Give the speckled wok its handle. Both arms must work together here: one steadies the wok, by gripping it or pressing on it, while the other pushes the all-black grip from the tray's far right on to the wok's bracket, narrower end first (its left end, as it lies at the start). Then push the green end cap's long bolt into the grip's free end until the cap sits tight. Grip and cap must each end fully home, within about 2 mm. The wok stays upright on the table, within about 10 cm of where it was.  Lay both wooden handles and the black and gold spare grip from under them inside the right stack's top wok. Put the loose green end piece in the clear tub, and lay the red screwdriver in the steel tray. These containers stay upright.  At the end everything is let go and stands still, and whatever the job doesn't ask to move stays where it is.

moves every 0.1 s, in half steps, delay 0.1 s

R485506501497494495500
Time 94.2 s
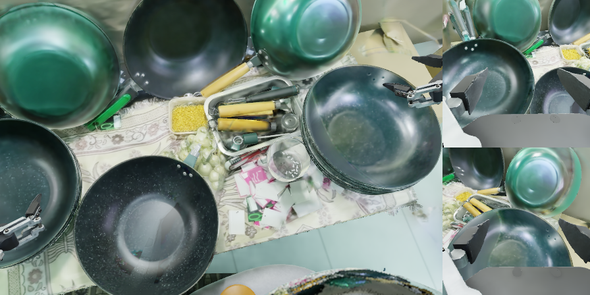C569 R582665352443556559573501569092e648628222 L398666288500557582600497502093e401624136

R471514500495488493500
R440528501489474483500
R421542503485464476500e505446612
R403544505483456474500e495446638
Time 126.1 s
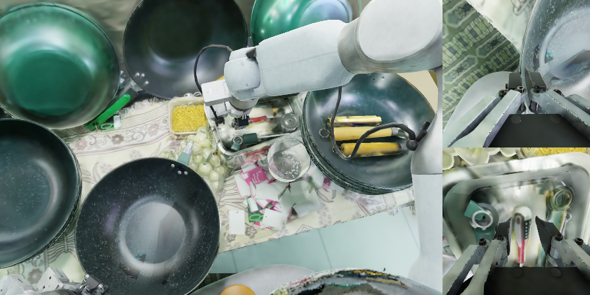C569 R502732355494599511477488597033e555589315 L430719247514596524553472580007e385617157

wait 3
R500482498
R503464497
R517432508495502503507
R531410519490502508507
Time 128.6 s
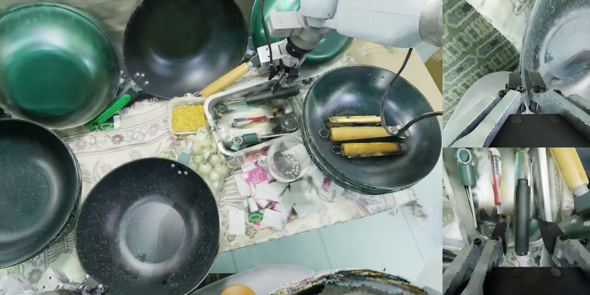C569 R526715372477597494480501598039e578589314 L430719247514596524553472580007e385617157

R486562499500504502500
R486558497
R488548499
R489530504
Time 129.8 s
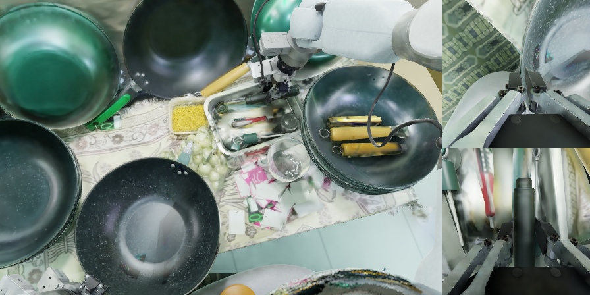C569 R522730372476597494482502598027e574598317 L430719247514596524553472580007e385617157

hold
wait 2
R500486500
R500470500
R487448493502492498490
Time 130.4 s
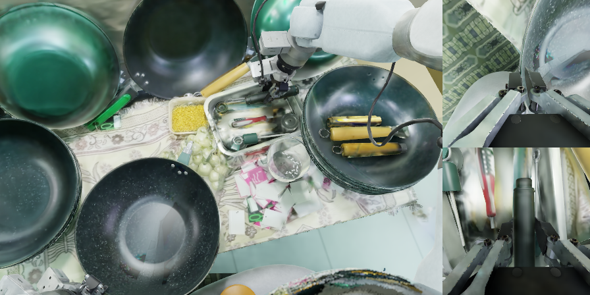C569 R522729372475597494482502598027e574598317 L430719247514596524553472580007e385617157

R477436485502482498490
R452444469503462497490
R435460461503446497490
R427472453501442496490
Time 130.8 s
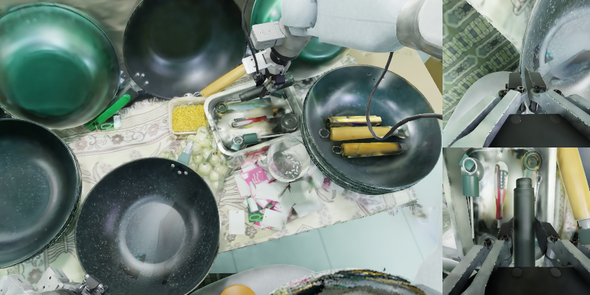C569 R516717368479597491462500593027e571589315 L430719247514596524553472580007e385617157

R428472457503442495490
R419472459505442495490
R409472457503442497490e447500498
R405476458503440497490e447512500
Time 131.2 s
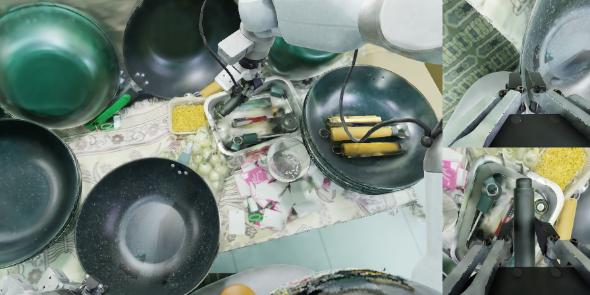C569 R500712359488598486427501568027e558586314 L430719247514596524553472580007e385617157

R398480461503442497490
R418494457502460498490
R440506456502476498490e475516501
R473512465500488498490e504522509
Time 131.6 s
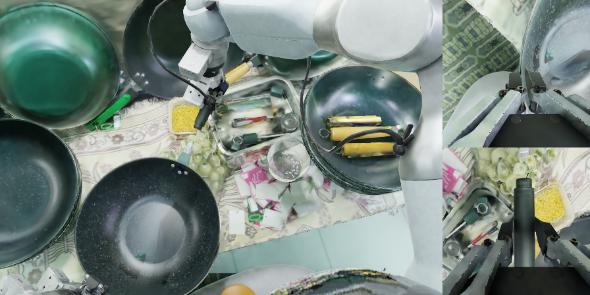C569 R483709351496599486408502539027e547587314 L430719247514596524553472580007e385617157

R479512467
R497508485
R499504494
hold
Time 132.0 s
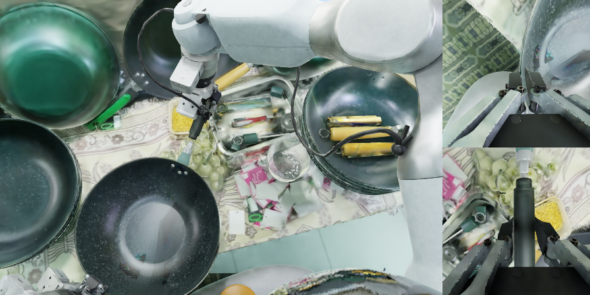C569 R480710346496599485407502536027e547590314 L430719247514596524553472580007e385617157

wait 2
R498504498
R499508496500502500490
R497510487
R493512478e518520510
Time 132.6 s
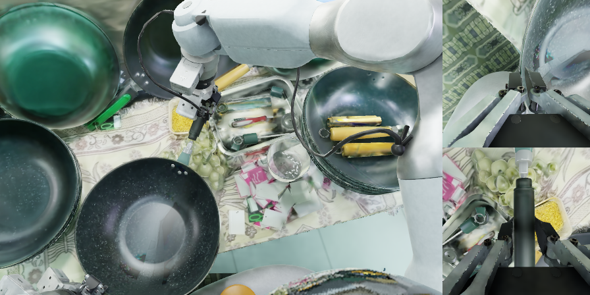C569 R480711345496599485407502537027e547590315 L430719247514596524553472580007e385617157

R490512471e520524511
R486510464
R487508466
R484508462
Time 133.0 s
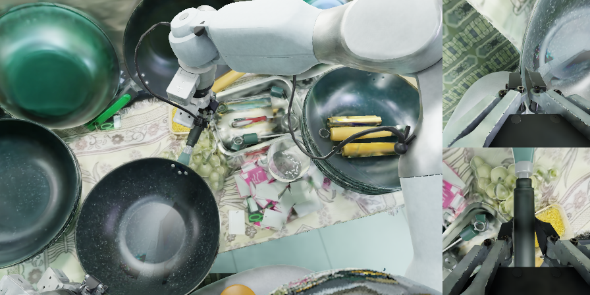C569 R478714341496599486407502538027e550593316 L430719247514596524553472580007e385617157

R485506466e511516507
R485506468e515522507
R485508466
R488506471
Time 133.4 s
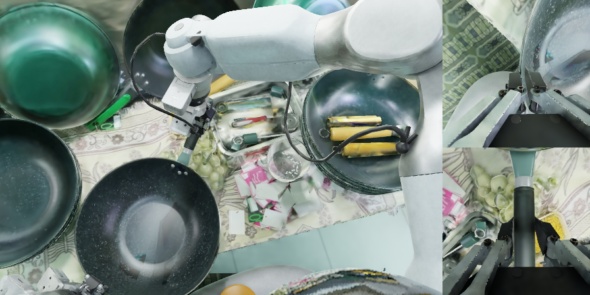C569 R477714338497599487408502538027e551595317 L430719247514596524553472580007e385617157

R489508469
R492506474e509518506
R494504480495498503490e513522507
R494504480493500503490
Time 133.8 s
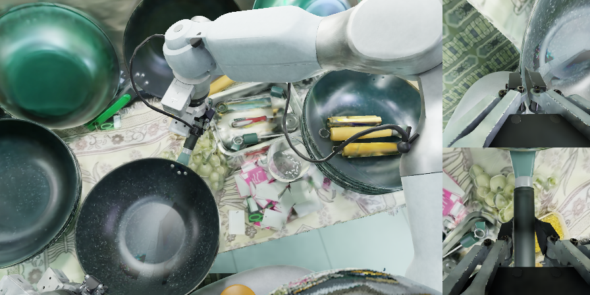C569 R477714338497599488408501538027e552596317 L430719247514596524553473580007e385617157

R495502485
R496500489
R496500489
R496500489e505514503
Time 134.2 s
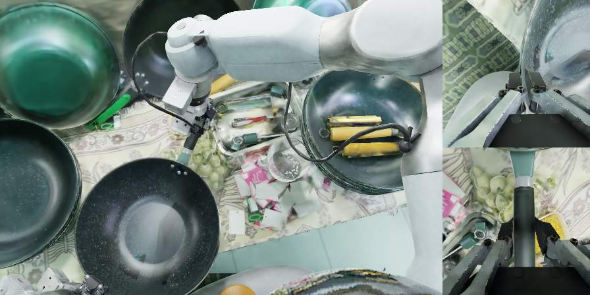C569 R477714338496599486408501539027e553597318 L430719247514596524553473580007e385617157

R497502487e505512503
R496502489
R496502489
R496502489
